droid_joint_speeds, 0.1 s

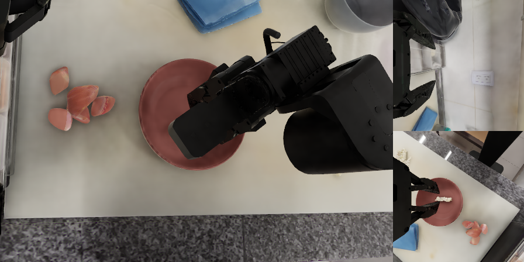R joints -52 -35 89 -129 46 59 95, 286 -63 70, -1 0 -100, 83 55 -1, 27. L joints 19 9 5 -138 8 40 -6, 487 231 188, 95 -13 -28, -14 -99 -2, 95. Camera 147 193 716, 17 -35 -92, -6 -94 34

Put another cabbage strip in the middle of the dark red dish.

[-0.26, -1.18, -0.17, -0.52, -1.02, -1.36, -0.82, 0.58, 0.00, 0.00, 0.00, 0.00, 0.00, 0.00, 0.00, 0.00]
